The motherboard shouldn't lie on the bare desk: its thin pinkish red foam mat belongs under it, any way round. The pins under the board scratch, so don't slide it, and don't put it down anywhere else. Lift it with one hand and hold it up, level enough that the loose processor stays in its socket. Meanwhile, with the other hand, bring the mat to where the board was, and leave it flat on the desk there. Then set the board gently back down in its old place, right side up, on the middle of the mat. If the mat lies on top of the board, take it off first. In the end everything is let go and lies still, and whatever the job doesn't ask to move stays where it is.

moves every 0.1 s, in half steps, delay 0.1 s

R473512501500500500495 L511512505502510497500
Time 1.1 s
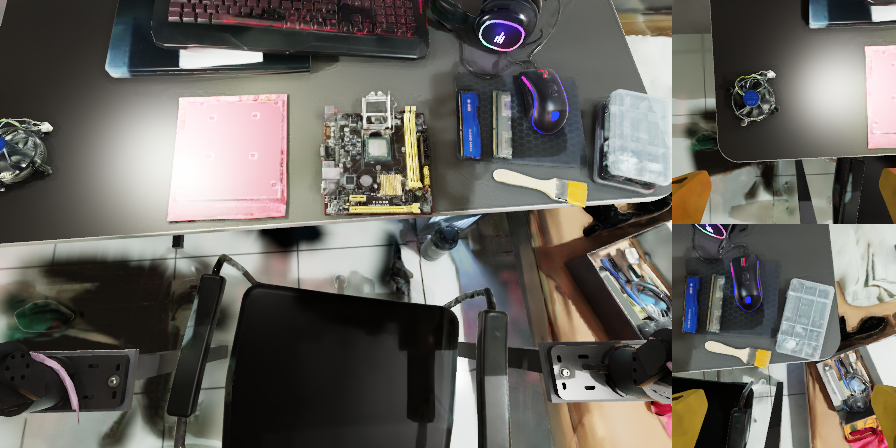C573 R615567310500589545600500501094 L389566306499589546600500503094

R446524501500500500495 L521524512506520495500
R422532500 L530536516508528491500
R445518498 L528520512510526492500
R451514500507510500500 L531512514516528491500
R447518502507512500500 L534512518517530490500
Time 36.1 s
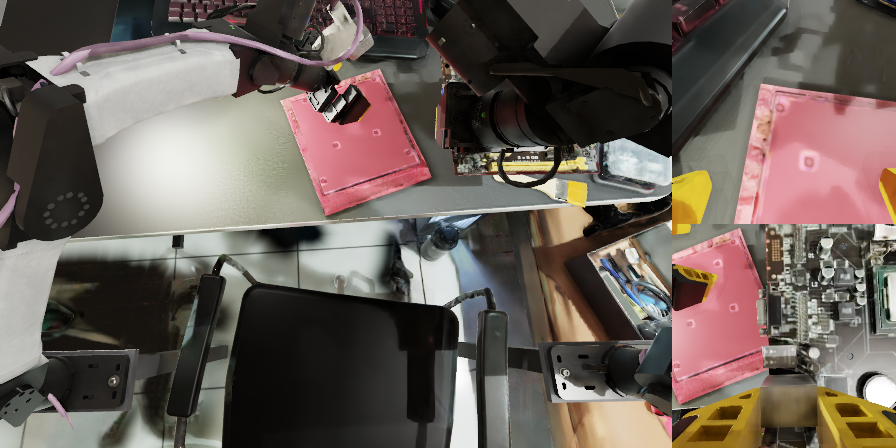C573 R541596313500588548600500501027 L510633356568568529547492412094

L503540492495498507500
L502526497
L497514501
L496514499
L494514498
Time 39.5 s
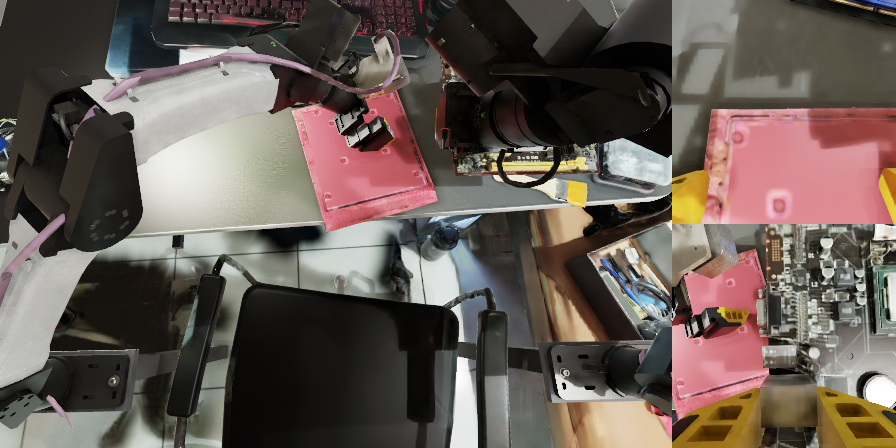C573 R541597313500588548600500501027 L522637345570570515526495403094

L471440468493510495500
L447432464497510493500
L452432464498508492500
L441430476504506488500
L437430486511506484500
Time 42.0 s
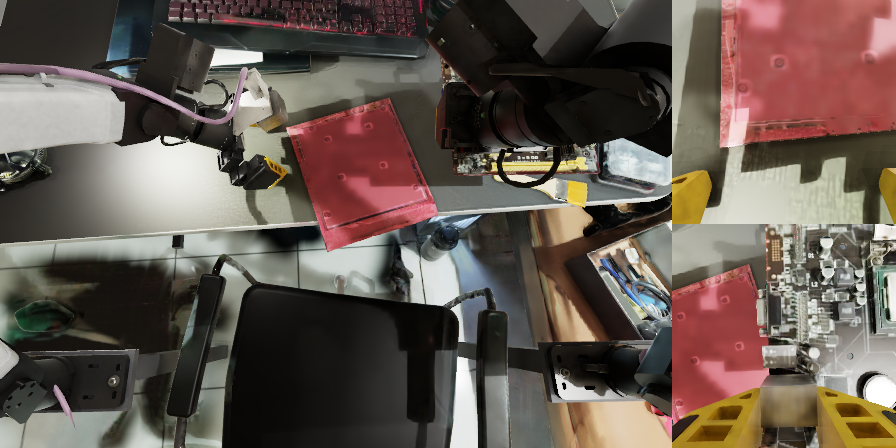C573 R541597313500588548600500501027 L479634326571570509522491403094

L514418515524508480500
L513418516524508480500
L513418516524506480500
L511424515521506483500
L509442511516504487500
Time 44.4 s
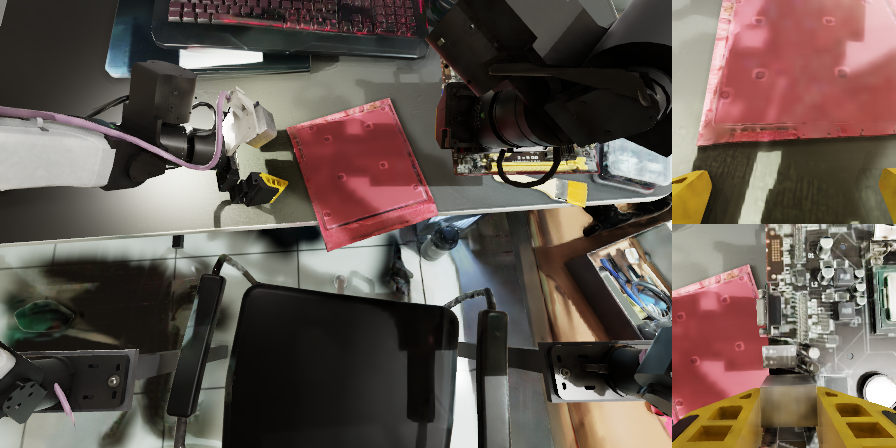C573 R541597313500588548600500501027 L480633321580557517526493404094

L516510501504498488500
L512522496500500490500
L511522495499502494500
L511522495
L509524494
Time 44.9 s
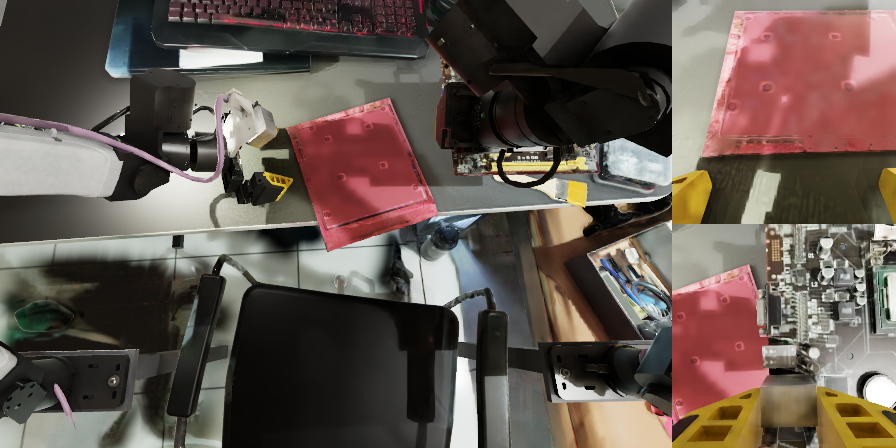C573 R541597313500588548600500501027 L481633322583552521528495404094

L509522494
L506528492
L506530492
L506526492
L506522492
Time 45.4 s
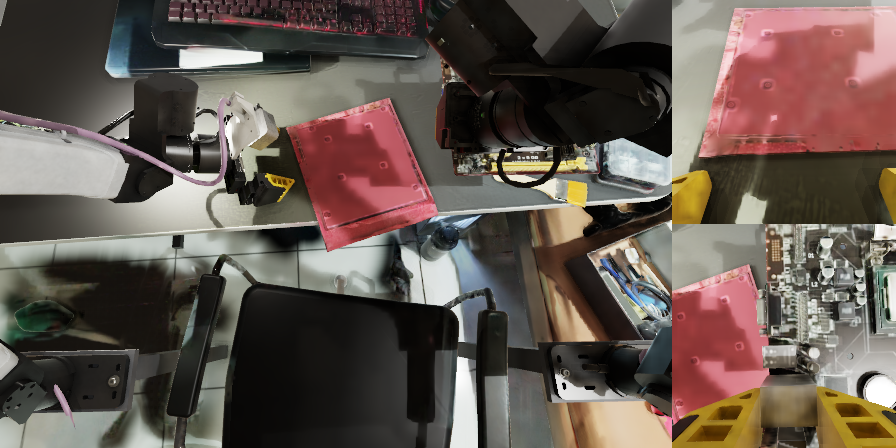C573 R541597313500588548600500501027 L481635322583551522528496404094

L506516492
L506514492
L506516492
L504514491
L505508493
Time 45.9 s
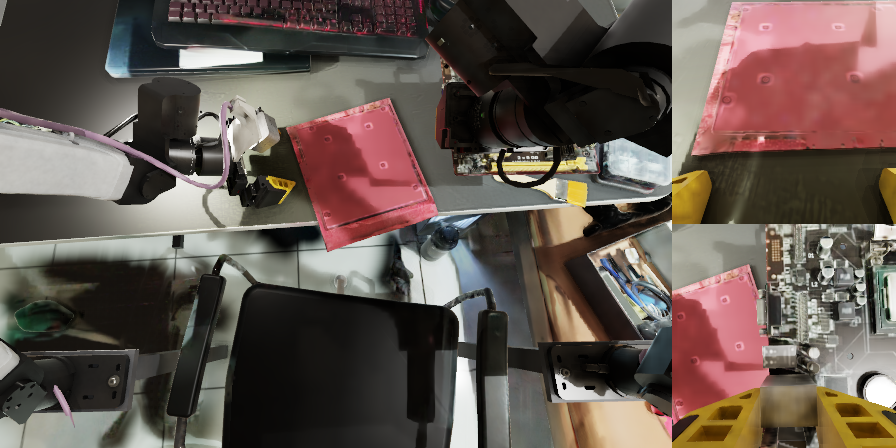C573 R541597313500588548600500501027 L482637322583551521527495404094

L502506494
L501506496
L498506496
L498506496
L498506496
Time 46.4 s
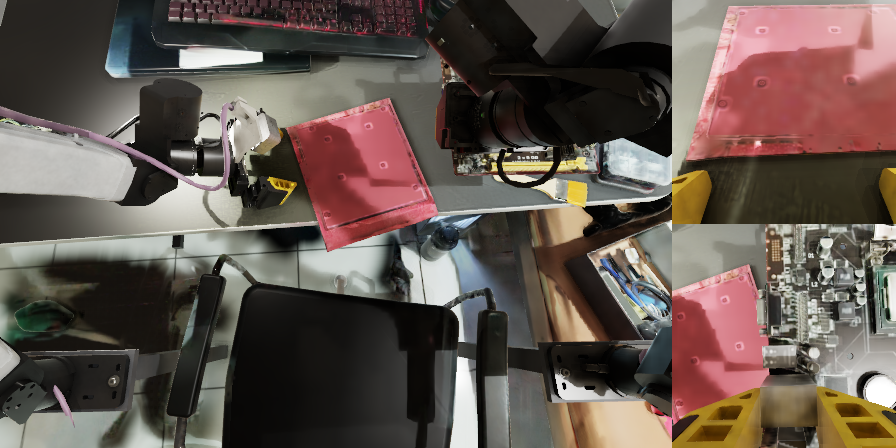C573 R541597313500588548600500501027 L482637322584550521526495404094

L498506496
L498506496
L498506496
L498506496
L498506496
L510506500
L522506500
L532504510496506502500
L534506521496508502500
L529506528496510502500
L523506526498512503500
L523506523498514503500
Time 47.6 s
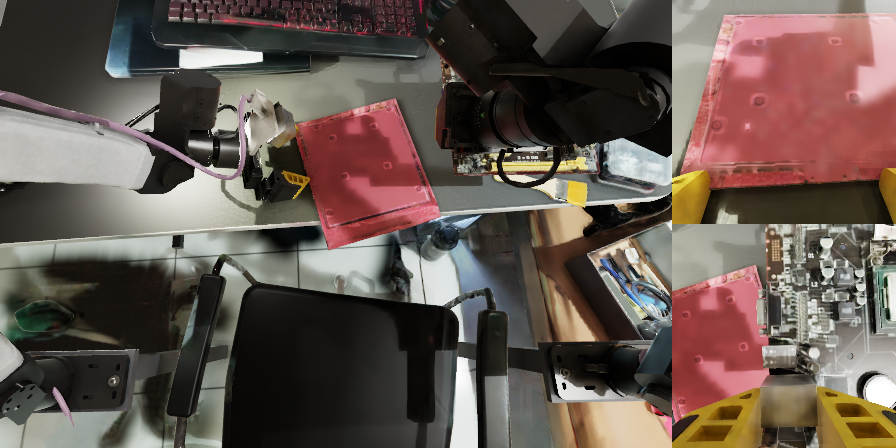C573 R541597313500588548600500501027 L489637324586549516521494402094

L523508523499514504500
L523508523499516504500
L521508522499516504500
L513508514498512503500
L504508505497506505500
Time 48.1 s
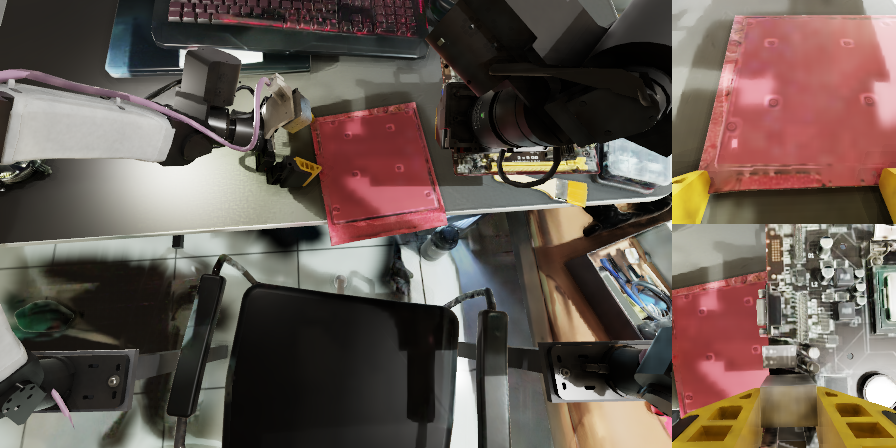C573 R541597313500588548600500501027 L494637329587549508512494401094

L488506499
L478502497
L465488495
L454474493
L429444490
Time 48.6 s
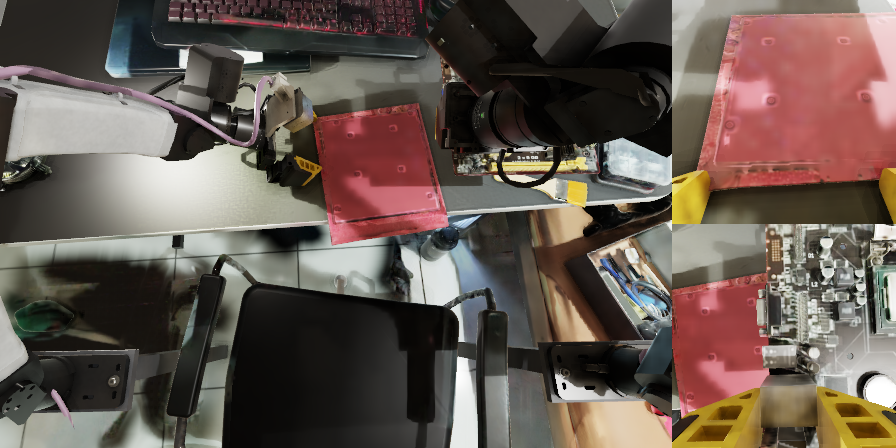C573 R541597313500588548600500501027 L494637329587549505509494401094

L412416493
L434422500
L467430509512502496500
L493450507513504495500
L501462506513504495500
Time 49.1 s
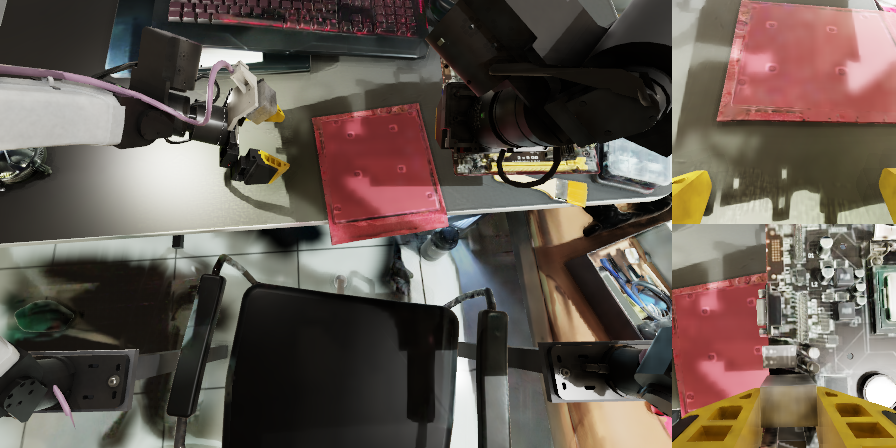C573 R541597313500588548600500501027 L481631327585553504513487402094

L502460508515504493500
L502458511516504494500
L504460512515504493500
L505466511512502494500
L504480508508502496500
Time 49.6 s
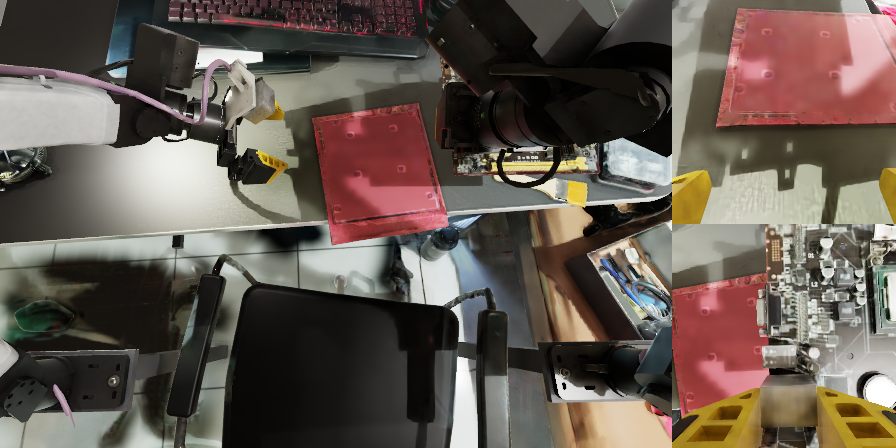C573 R541597313500588548600500501027 L482628326585552504510490401094

L502490508
L502494508
L502494508
L502494508
L502496508
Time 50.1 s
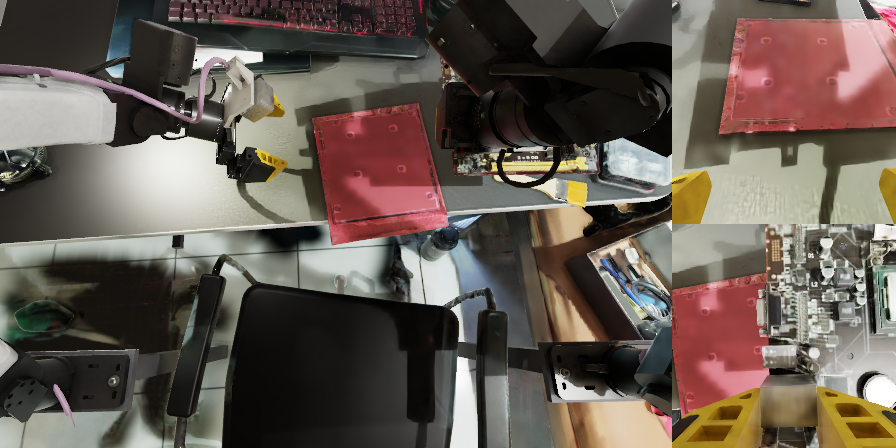C573 R541597313500588548600500501027 L482627326586551504509492401094

L501496506
hold
hold
hold
R475514497 L487482501
R447528495500496500490 L477460498
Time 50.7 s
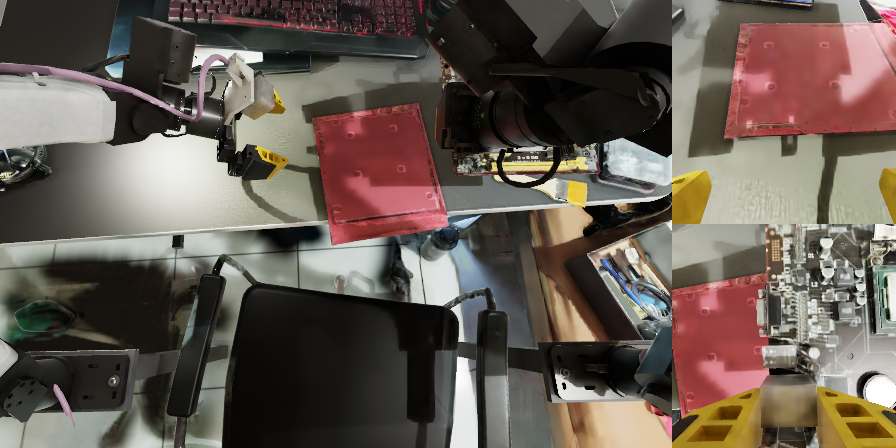C573 R541597313500588548600500501027 L482626327586550505509493401094

R426538495 L465440498
R410536493503494502490 L462428495
R403524496507496507490 L461432490
R407518501509498508490 L461444483493502503500
R411518502508500506490 L462450478489502505500
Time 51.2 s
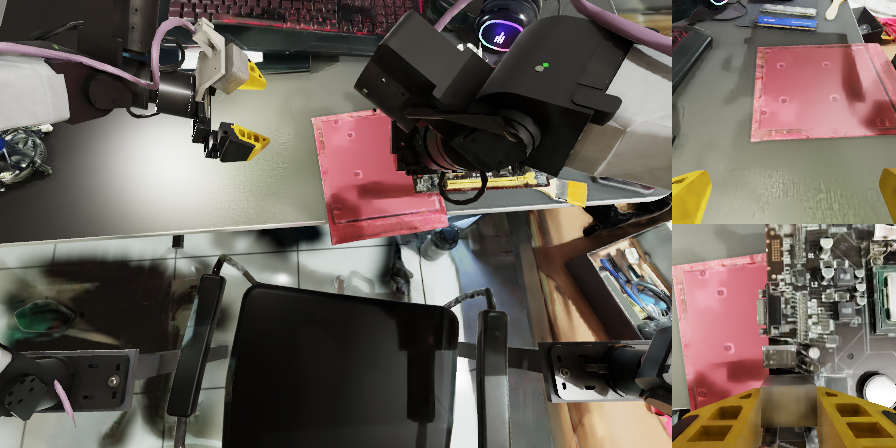C573 R528607311500589545600498504027 L476613329587549508511497401094

R414522501509500504490 L462450478489502505500
R415524497508498503490 L473468479491502503500
R416526495506498502490 L482488480491502503500
R420528496506498502490 L492506480491504503500
R425530496506498502490 L496512485491502503500
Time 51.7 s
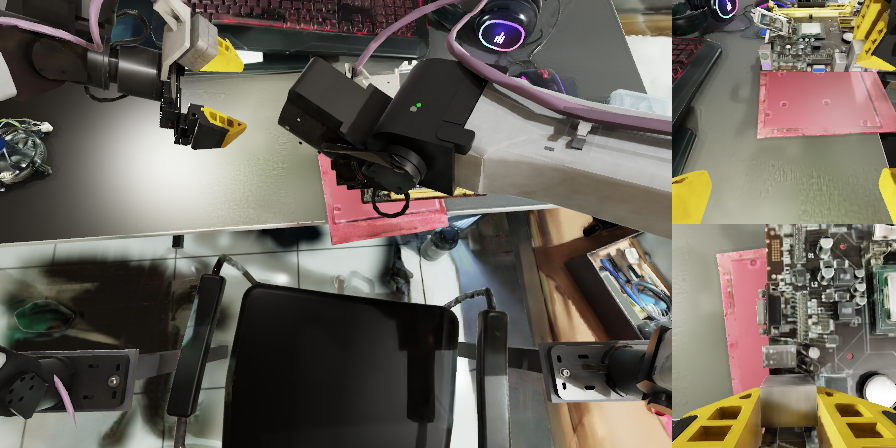C573 R511615310498589546600499506027 L471604328587549508511497401094

R445540496506500499490 L496510488492502502500
R461546497 L497508491493502503500
R480530498506500499490 L497508493
R490526500507500500490 L498506496
R494526501507500500490 L498504499
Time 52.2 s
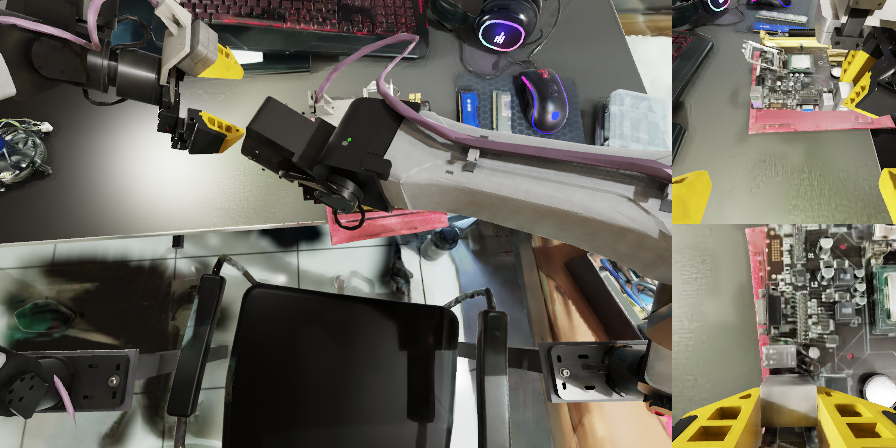C573 R502625310497589546600500507027 L471604326586551505510494401094

R499532497 L500504500
R501530496 L501504503
R499528497 L501504503
R498526496 L501504503
R501522496 L499506502
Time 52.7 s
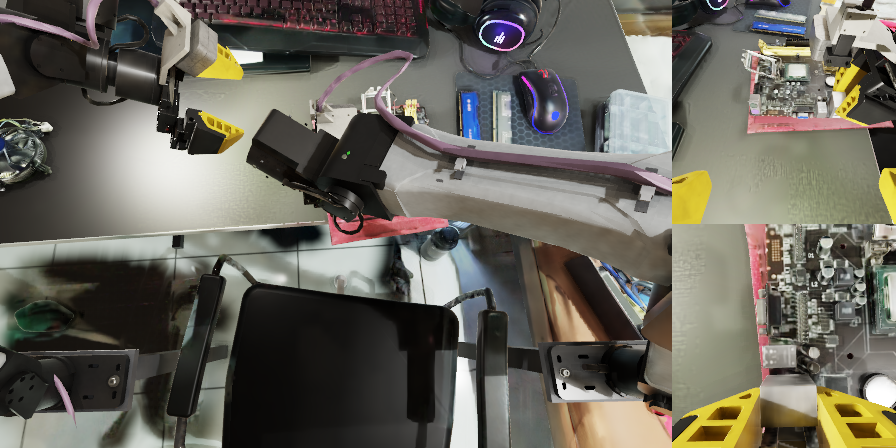C573 R502630310496588547600501507027 L471604326586551505509494401094

R502522494 L500506500
R503524495 L500506500
R503524495 L502506501
R502520494 L502506501
R505514493
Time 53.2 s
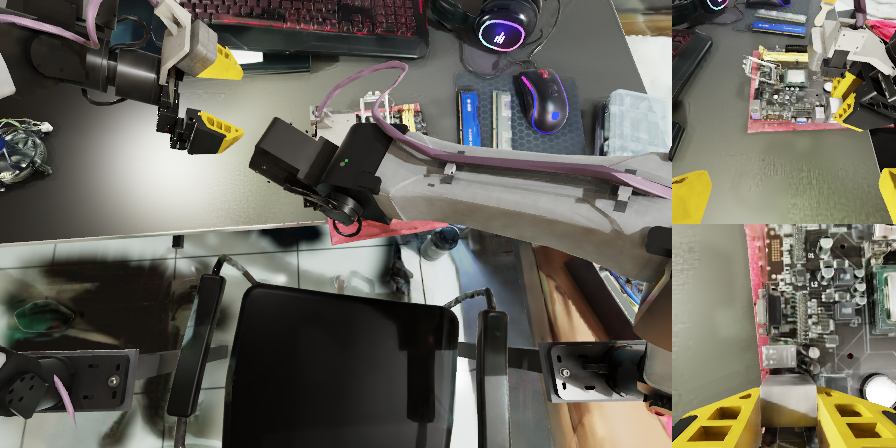C573 R501633311495588548600502507027 L471605326586551505510493401094

R503510492
R503510492
R504510491
R504510491
R503508492
R502506494
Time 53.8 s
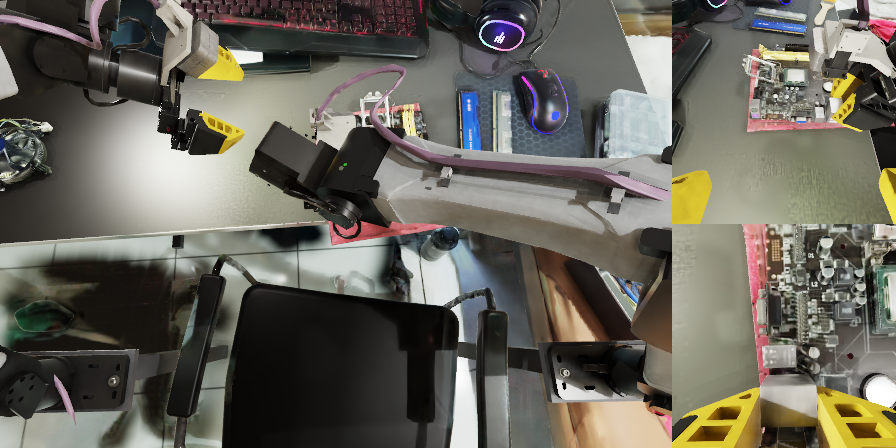C573 R501634311496587549600501507027 L471605327586551505510493401094

R503504495
R502504497
R502504497
R502504497
R502504497
R502504497
R502504497
R502504497
R502502497
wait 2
R501502498498500499526
R501502498498500499526
R499502497497500501522
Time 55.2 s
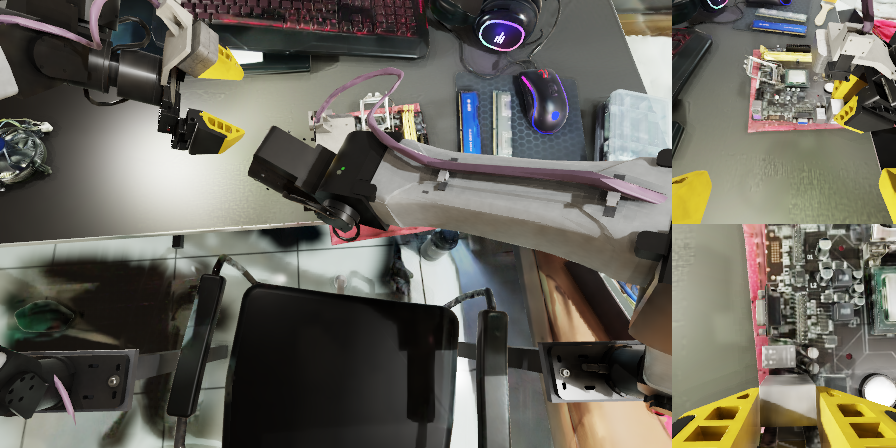C573 R502634310498586550600499507040 L471605327586551505510493401094

R495504497
R494504498495498504500
R494504498495498504500
R495482494495500504500
R495460489
R496440488
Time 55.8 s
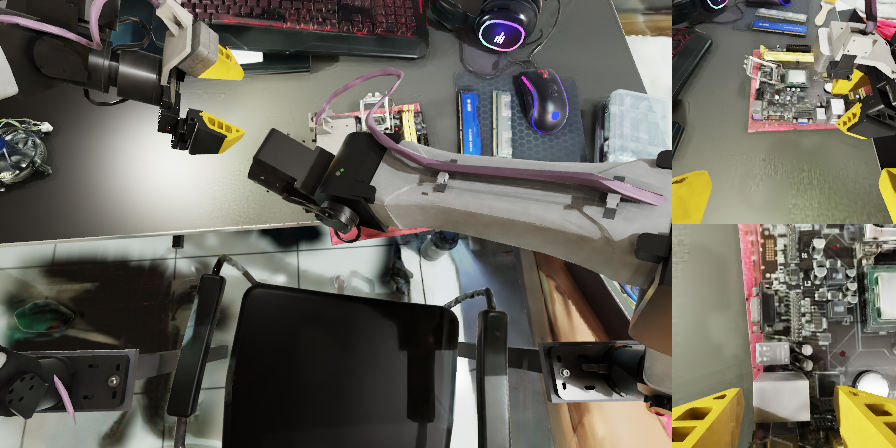C573 R502633310499587550600497507051 L471605327586551505510493401094

R500426483
R512416472
R525404464
R545394456500500507500
R561398450500500507500
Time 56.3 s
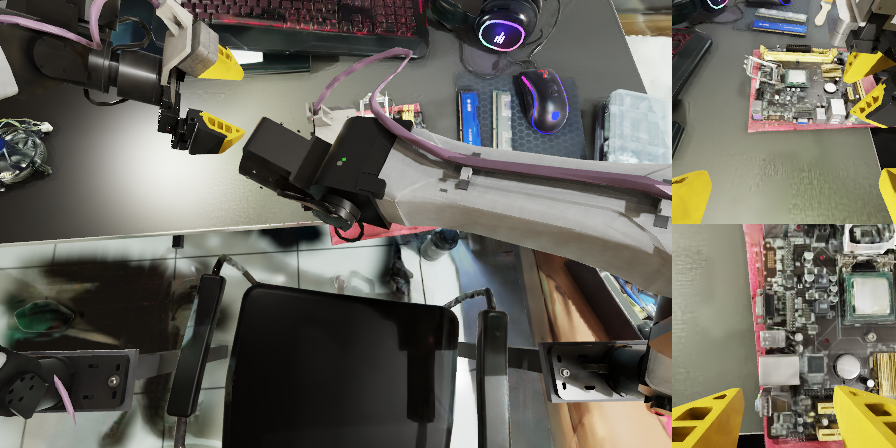C573 R503624307499587549600497507051 L471605327586551505510493401094

R575412445
R576424446
R553450462
R532470476
R515486489
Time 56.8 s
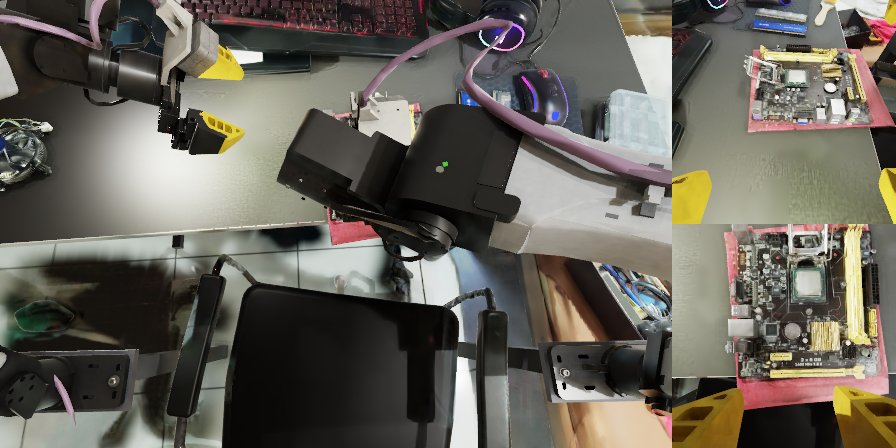C573 R515609299497587549600498508051 L471605327586551505510493401094

R511494491
R508494491
R508492491
R506490492
R503488495
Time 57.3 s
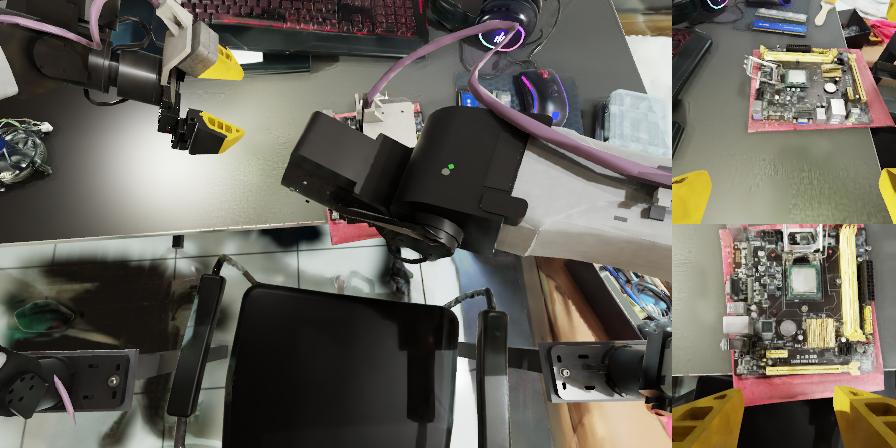C573 R516609298498587549600498507051 L471605327586551505510493401094

R501488498
R501494498
R500500500
hold
hold
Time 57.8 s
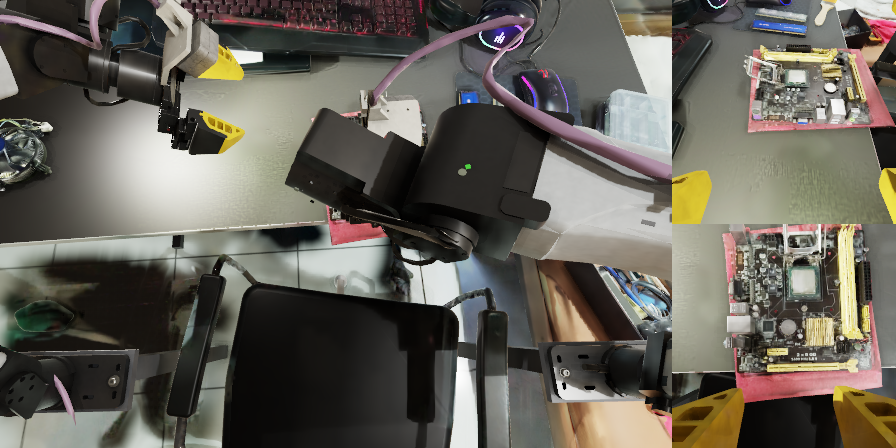C573 R516607298497587549600500507051 L471605327586551505510493401094

hold
hold
hold
hold
hold
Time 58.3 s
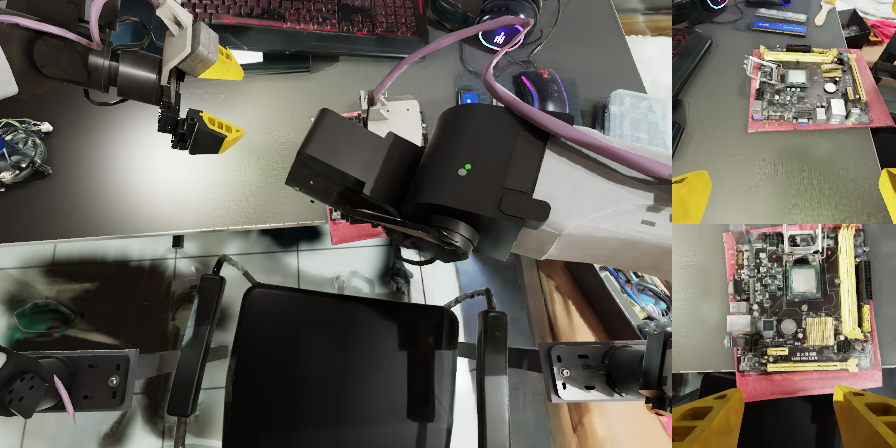C573 R516607297497587549600500507051 L471605327586551505510493401094

hold
hold
hold
hold
hold
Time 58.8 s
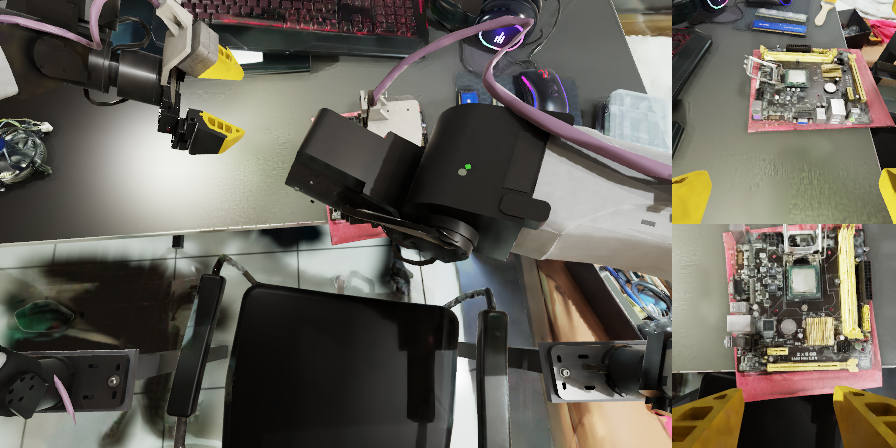C573 R516607297497587549600500507051 L471605327586551505510493401094

done
